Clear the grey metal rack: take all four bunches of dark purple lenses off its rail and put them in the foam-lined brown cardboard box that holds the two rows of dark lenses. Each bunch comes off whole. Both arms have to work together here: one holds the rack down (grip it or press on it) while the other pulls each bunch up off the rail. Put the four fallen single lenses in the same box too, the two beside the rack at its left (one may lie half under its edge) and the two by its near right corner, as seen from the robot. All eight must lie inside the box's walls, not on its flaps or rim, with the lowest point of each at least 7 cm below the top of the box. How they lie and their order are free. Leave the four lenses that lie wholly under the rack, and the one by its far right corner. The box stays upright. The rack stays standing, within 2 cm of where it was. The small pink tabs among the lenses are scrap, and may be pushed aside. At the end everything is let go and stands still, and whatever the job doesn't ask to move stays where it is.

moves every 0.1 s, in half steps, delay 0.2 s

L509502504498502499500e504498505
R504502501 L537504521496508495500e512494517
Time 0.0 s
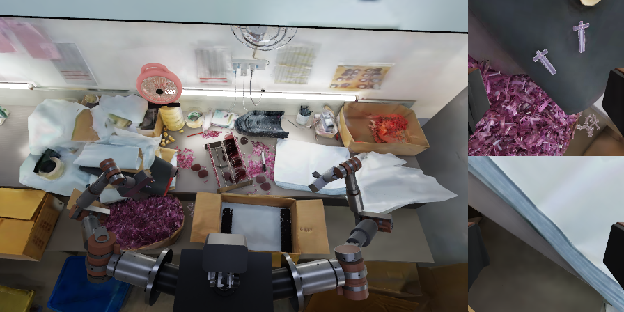C559 R613790384501596527580483558072e654775329 L388788378504594533577476559072e329766337

R506502499 L569506538496516492500e524486534
L598508550494520488500e535478547
L619510561494524485500e545468557
L632508571497524485500e553458563
L635504580499520484500e557448567
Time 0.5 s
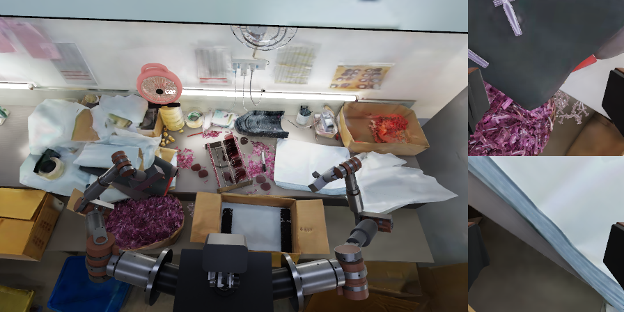C559 R613790384501596527580483558072e654775329 L410790388518595527584471546072e336760346

L632500591501518486500e563438566
L617496600506514489500e564432561
L601488605512508491500e563428553
L582482610513502493500e559428545
L563476609516500495500e553432536
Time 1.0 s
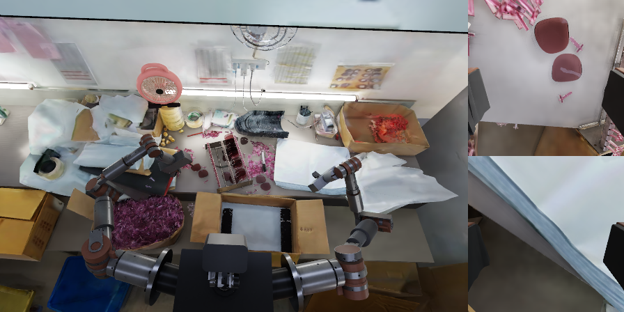C559 R613790384501596527580483558072e654775329 L444790413534590526586459530072e352746361

L543472598517498498500e543440526
L527474576514496498500e532454517
L512482547508496499500e517474508
L502492517e506492502
L499496504
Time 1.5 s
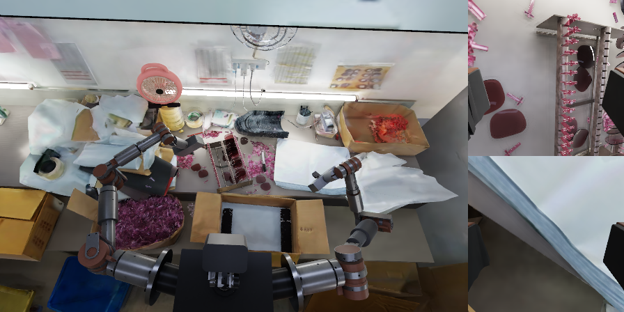C559 R613790384501596527580483558072e654775329 L455785434536586537585454524072e362732368

L500498503
L499498504
L499498504
hold
L499496502
hold
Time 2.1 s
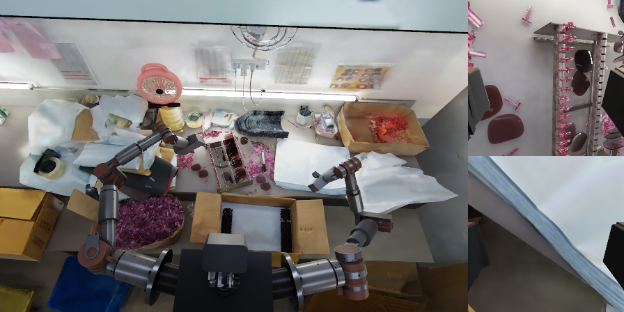C559 R613790384501596527580483558072e653775330 L455785435535586537585454524072e363731369

L499498504
L499498504
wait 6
R493500502e498500503
R480500507500500503500e491498508
R461498515501500508500e485498513
R441498521500500513500e479496521
R422496523499500514500e471492528
R405494523501502516500e463488535
R389490523501500518500e458484538
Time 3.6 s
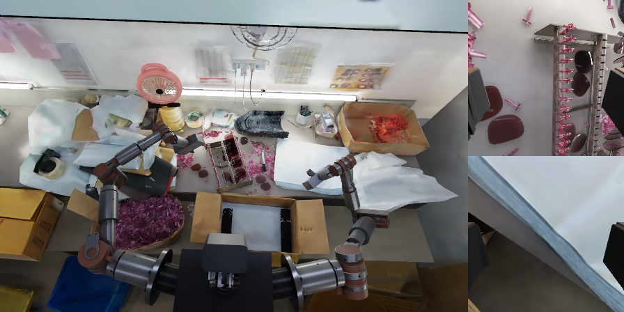C559 R601791388493596527581490557072e648773334 L455785435535586537585454525072e363731369

R377486522499500517500e453476545
R368484518498500516500e448468548
R360480512498500516500e444462550
R361482504497502513500e442456549
R362480500499500512500e442446549
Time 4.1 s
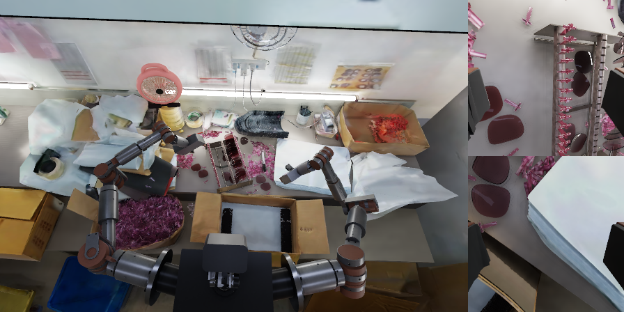C559 R567787393478594526583504556072e636766345 L455785435535586537585454525072e363731369

R366482494500502510500e442440546
R377484486499504504500e440432545
R387488487502506501500e441426541
R400494486503508500500e442422536
R414498490504508498500e445418529
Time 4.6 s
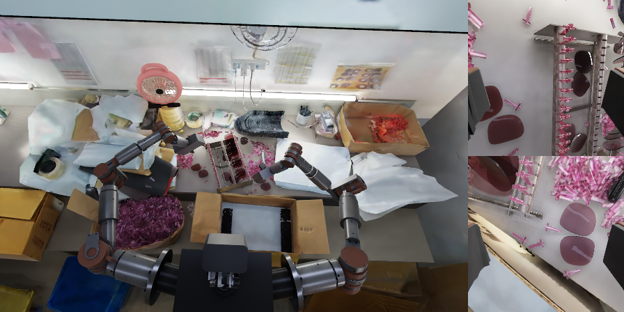C559 R532784391472592525585512551072e621750357 L455785435535586537585454525072e363731369

R432502496506510495500e447416523
R445498506509514494500e451416518
R459502511512514494500e456420512
R471500518514512495500e462422506
R483496525514512495500e468426503
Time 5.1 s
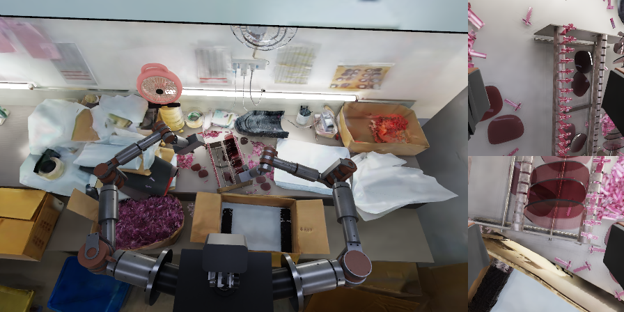C559 R514785391478591534591507541072e608730363 L455785435535586537585454525072e363731369

R491496528512514497500e470436500
R495492526511512499500e475446496
R497492523510508497500e480456497
R500492520507506498500e484468495
R501494511504504498500e491482498
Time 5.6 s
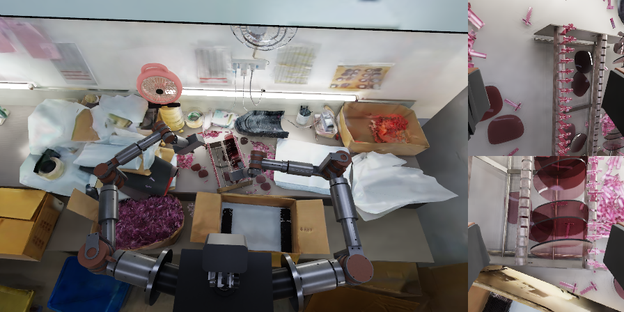C559 R511784397484588546595501531072e600714363 L455785435535586537585454525072e363731369

R502498504e496494499
hold
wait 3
R503504502 L509500502500500500495
R509510504500502500500 L518502506500500500495
R514512505 L521502509500502500493
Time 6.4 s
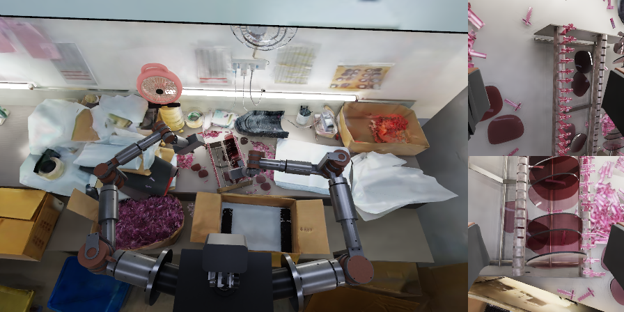C559 R511784399486587547596500529072e599711363 L456785435536586538585454525068e364731369

R514512505500502500500 L521500509501502498493
R506516505 L517510508500500500493
R500520503 L512520507500500500493
R500520503 L512522507500500500493
R500520503 L510524507499500502493
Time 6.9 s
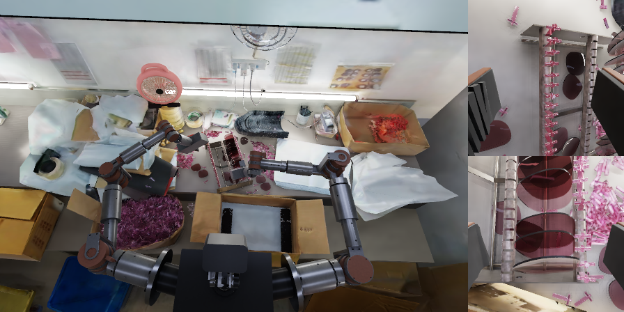C559 R513787400486587548596500528072e600713363 L461786438537585538585453524055e369732370

R500522503 L510524507500500500493
R498522503 L510524507500500500493
R498522503 L510524507500500500494
R500522503 L510522507
R500520503 L510522507
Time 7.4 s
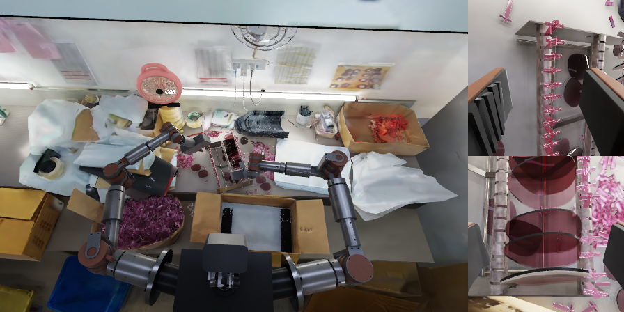C559 R513793401486587548596500528072e600716363 L463792440537585538585453525041e372735370

R500516503 L512524507
R500508500 L511524506
L510524507
L510524507
L510524507
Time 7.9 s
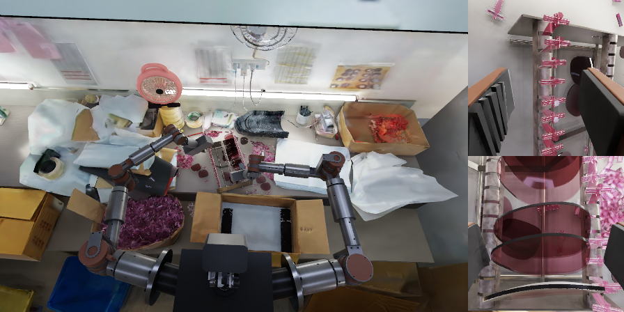C559 R513796402486587548596500528072e599718363 L466799442537585538585453524040e376738371

L510522507
L511520506
L508516503
L505514504
R500500500500500500495 L503508502500502500495
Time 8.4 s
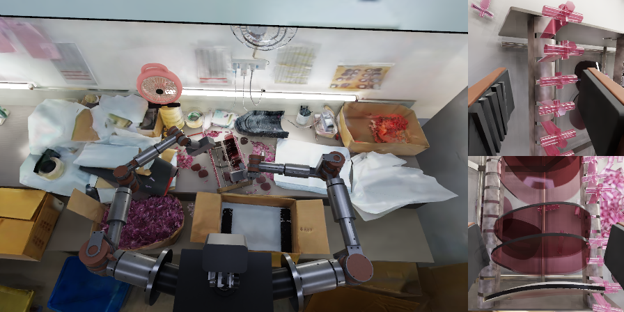C559 R513796402486587548596500528072e599718363 L468804444536585538585453524040e380740371

R500500500500500500495 L501502498500502500495
R500500500500500500493 L500500500500500500493
R500500500500500500493 L500500500500500500493
R500500500500500500493 L500500500500500500493
R500500500500500500493 L500500500500500500493
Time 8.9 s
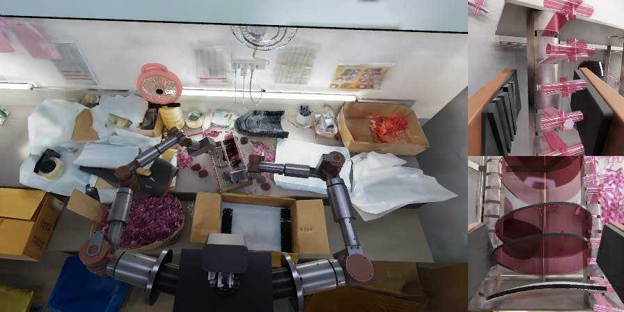C559 R513796402486587548596500528061e599718363 L469805445537585538585453524029e381741370

R500500500500500500493 L500500500500500500493
R500500500500500500493 L500500500500500500493
R500500500500500500493 L500500500500500500493
R500500500500500500495 L500500500500500500493
R500500500500500500507 L500500500500500500495
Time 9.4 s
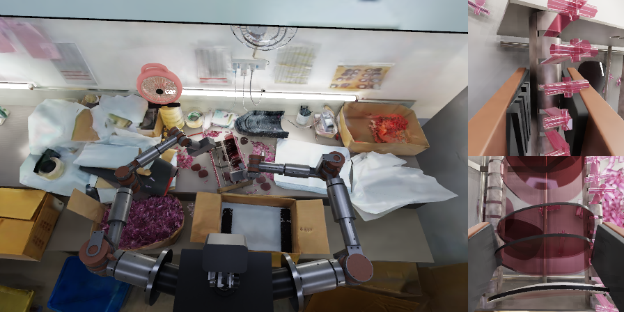C559 R513796402486587548596500528056e599718363 L469805445537585538585453524017e381741370

L500500500500500500495
L500500500500500500507
hold
R500494500
R500490500
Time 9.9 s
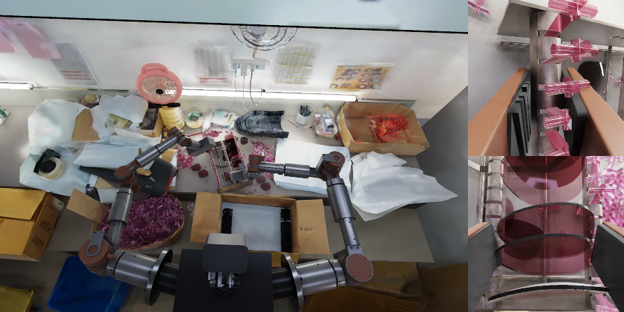C559 R513796402486587548596500528056e599718363 L469805445537585538585453524017e381741370

R499482502
R500478500
R500478500
R499478502
R499480502
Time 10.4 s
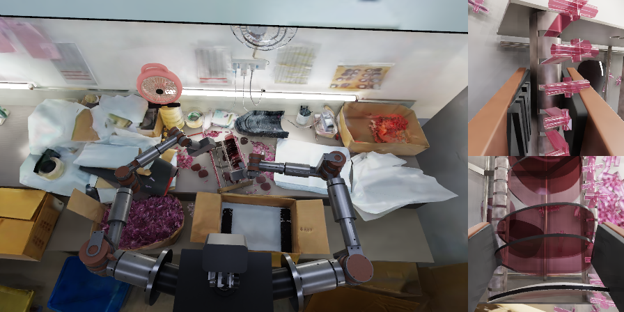C559 R513792402486587548596500528056e599716363 L469805444537585538585453524017e381741370

R500482500
R500484500
R500486500
R500488500
R499488502
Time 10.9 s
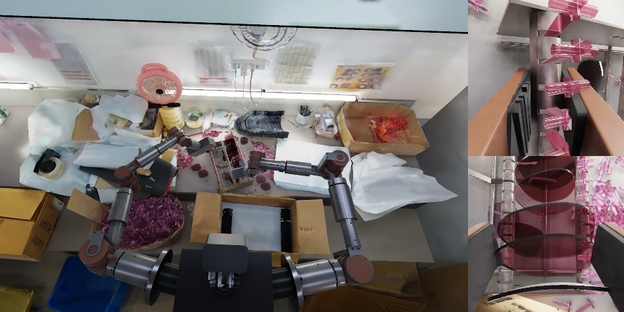C559 R513788402486587548596500528056e599713363 L469805444537585538585453524017e381741370

R502488501
R500490500
R499492502
R500492500
R500492500
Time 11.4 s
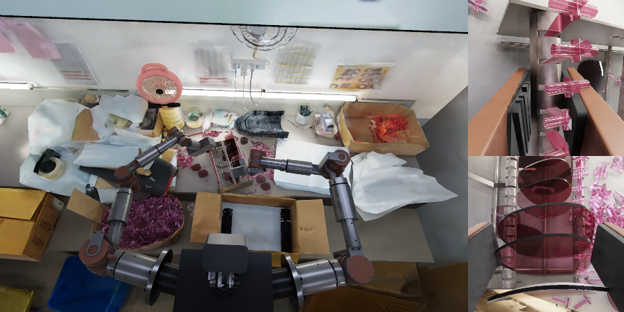C559 R513785402486587548596500528056e600712363 L469805444537585538585453524017e381741370

R500494500
R500494500
R500494500
R500494500
R500496500
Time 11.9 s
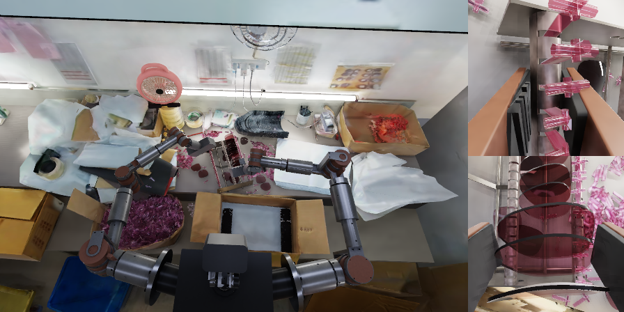C559 R513783402486587548596500528056e600711363 L469805444537585538585453524017e381741370

R500496500
R500494500
R499494502
R499496502
R500496500
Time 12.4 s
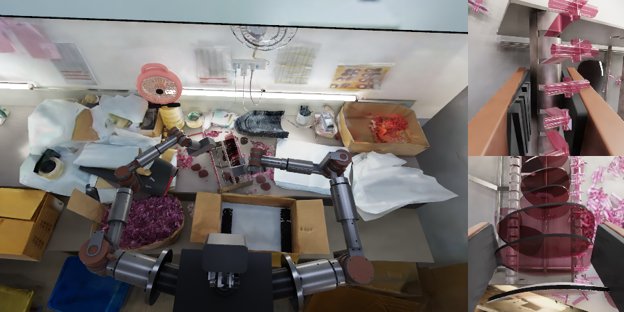C559 R513782402486587548596500528056e600710363 L469805444537585538585453524017e381741370

R502494501
R500496500
hold
hold
hold
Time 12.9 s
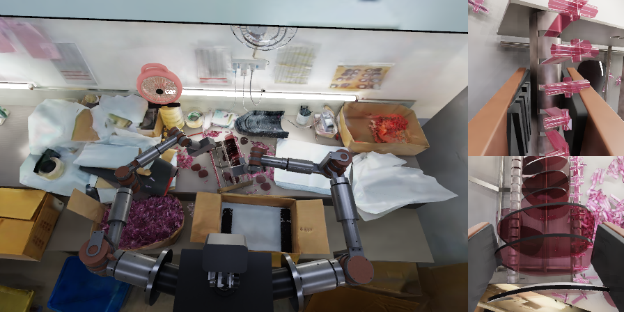C559 R513781402486587548596500528056e599709363 L469805444537585538585453524017e381741370

hold
R499498492499502502500e500498500
R491498466496504502500e493494500
R484498435492508504500e482488497
R482496408489512504500e475482496
R487496392489512501500e471478495
R497496382490512500500e468474493
R509496383491514498500e467474490
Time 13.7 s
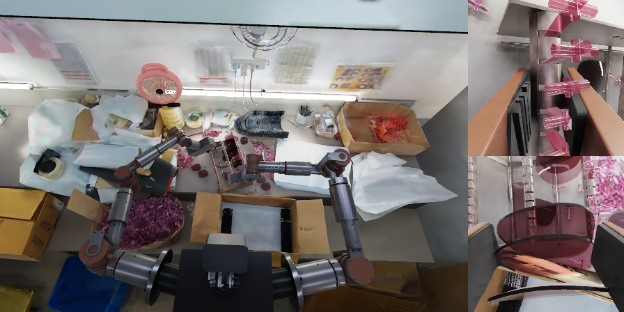C559 R510781382488590542598505518056e595706362 L469805444537585538585453524017e381741370

R517498389494514495500e467474490
R524498403496514495500e467476490
R528498421496512495500e476480492
R525498444499508494500e482486494
R516498469e488492496
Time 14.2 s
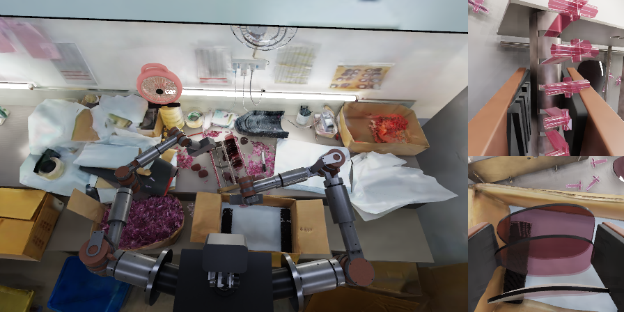C559 R516780354497593537600502503056e588700360 L469805444537585538585453524017e381741370

R504500488e497496498
hold
hold
hold
hold
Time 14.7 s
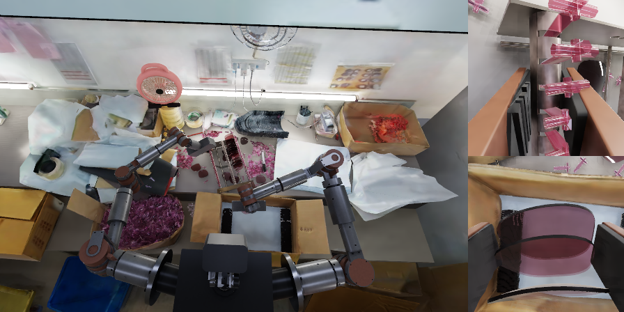C559 R518780350500593537600500501056e585703359 L469805444537585538585453524017e381741370

R495530506496504502500e498520506
R486604515486510502500e496572515
R488686516479512501500e494626521
R502734504477510500500e497656513
R519722489481508498500e499644502
R520652480487504497500e501598496
R514560488495502496500e500540497
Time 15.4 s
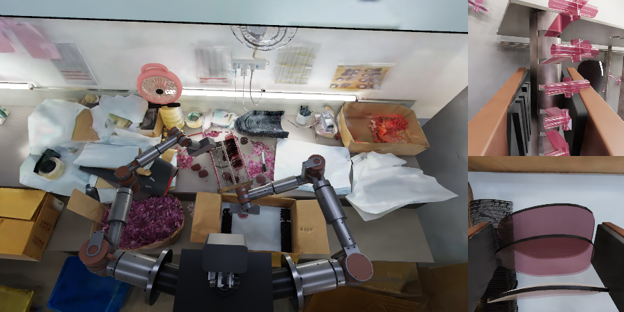C559 R517825354501597523600501492056e585723362 L469805444537585538585453524017e381741370

R504512495
hold
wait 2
R500510500
R500520500
R498516499
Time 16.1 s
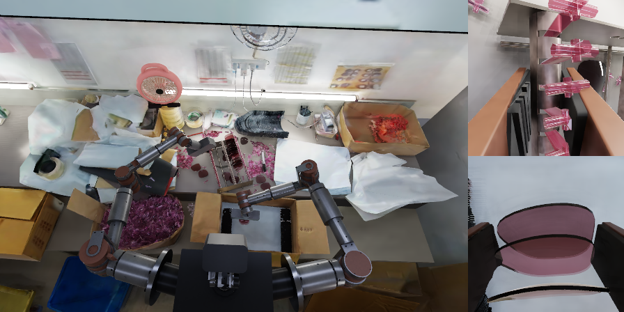C559 R518833352502598521600500492056e585734361 L469805444537585538585453524017e381741370

R501516498
R501518498
R501514498
R500512500
R500514500
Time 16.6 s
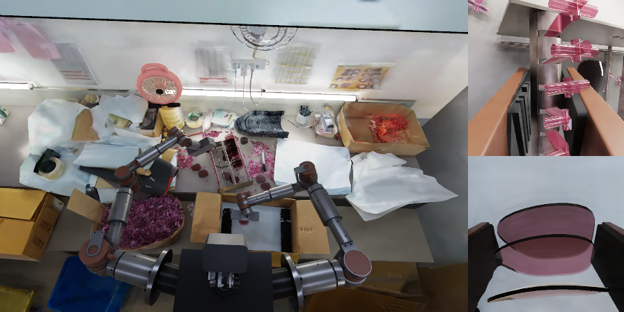C559 R518838352502598521600500492056e584736361 L469805444537585538585453524017e381741370

R500508500500500500516
R500502500500500500516
R500500500500498500505
hold
hold
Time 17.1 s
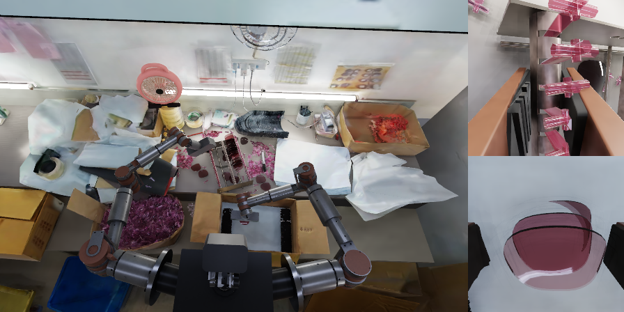C559 R518840352502598521600500492072e584737361 L469805444537585538585453524017e381741370

hold
R500488500
R500476500
R499472502
R499472502
R500476500
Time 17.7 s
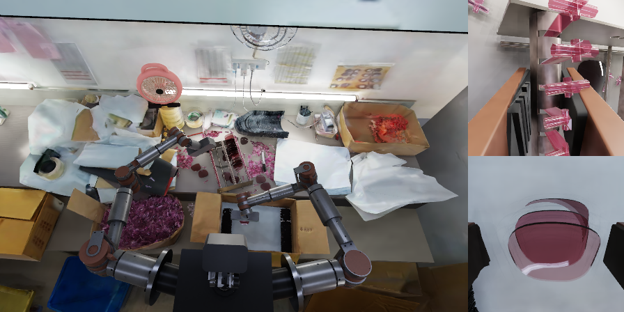C559 R518836351502598521600500493072e584736361 L469805444537585538585453524017e381741370

R500488500
hold
hold
hold
R500488503e502488501
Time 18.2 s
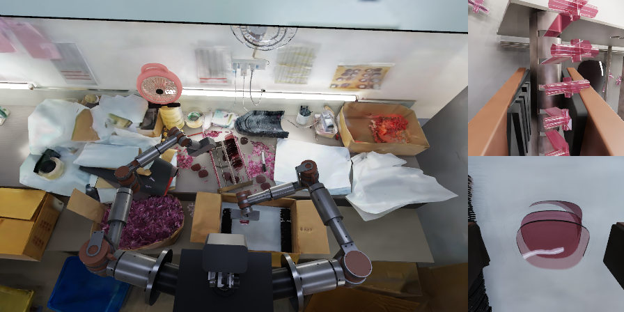C559 R518833351501598521600500493072e585730361 L469805444537585538585453524017e381741370

R500452510497498500500e502452504
R498408516497496500500e504406505
R497374518500494500500e504374498
R497354510500492500500e507354488
R498352499500492500500e509354474
R500364493502494501500e511366466
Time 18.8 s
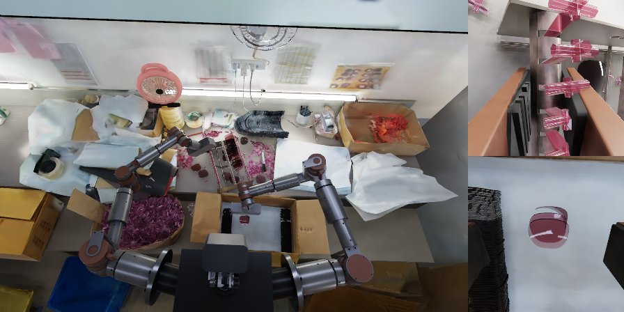C559 R518804353501598517600499498072e586707360 L469805444537585538585453524017e381741370

R500392487502496501500e511394466
R503436490e507436475
R501474498e503474490
R499494502
hold
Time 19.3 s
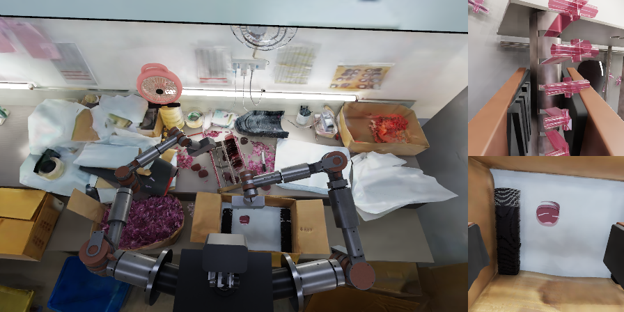C559 R518785350500598517600500500072e588686355 L469805444537585538585453524017e381741370

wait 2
R493500512502496501500e503504502
R474500551505492506500e505512506
R456500597513488513500e507522510
R450496638520484513500e507530513
R458494664526482509500e506536515
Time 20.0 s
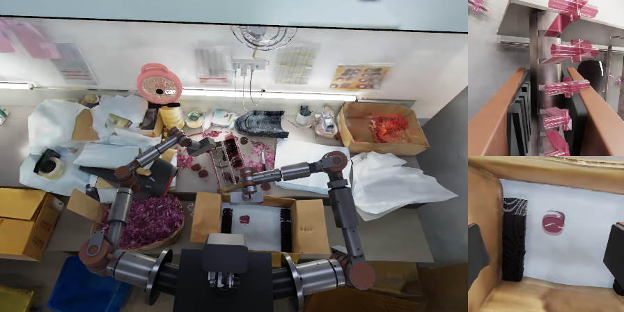C559 R512784361494597523600505507072e589688356 L469805444537585538585453524017e381741370

R475492677531484506500e506538515
R495492675530486500500e507536513
R512494655526488495500e506534512
R519496623522492494500e506526509
R515500569514496495500e504516505
